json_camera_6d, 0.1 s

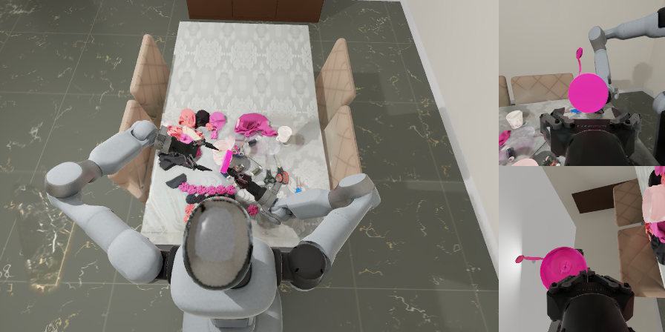R -98 6 1242, -79 -61 -2, -31 39 87, 2. L -139 -25 1215, 93 33 18, -21 86 -46, 97. Camera 1361, 2 -47 -88
{"right": {"position": [-0.098, 0.006, 1.242], "rotation": [0.521, -0.694, 0.497, -0.314, 0.386, 0.867], "gripper": 0.002}, "left": {"position": [-0.139, -0.025, 1.215], "rotation": [0.310, -0.388, -0.868, -0.215, 0.861, -0.462], "gripper": 0.097}}

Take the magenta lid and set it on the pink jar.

{"right": {"position": [-0.098, 0.006, 1.242], "rotation": [0.521, -0.693, 0.497, -0.314, 0.386, 0.867], "gripper": 0.000}, "left": {"position": [-0.123, -0.018, 1.219], "rotation": [0.313, -0.393, -0.864, -0.215, 0.857, -0.468], "gripper": 0.102}}
